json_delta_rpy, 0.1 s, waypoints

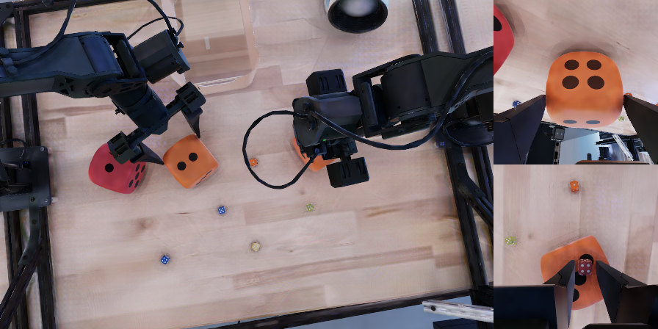R -14 -140 98, -2 25 -97, 100 7 0, 22. L 10 119 76, -50 -26 -82, 49 -87 -2, 79. Camera -97 -2 703, 9 0 -100, -14 -99 -1

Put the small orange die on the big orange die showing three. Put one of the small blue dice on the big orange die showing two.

{"right": {"position": {"x": -0.3, "y": 0.7, "z": 14.9}, "rotation": {"roll": -0.2, "pitch": -0.2, "yaw": -0.4}}, "left": {"position": {"x": 7.3, "y": 4.0, "z": 10.1}, "rotation": {"roll": 0.0, "pitch": 0.4, "yaw": 0.1}, "grip": 1.00}}
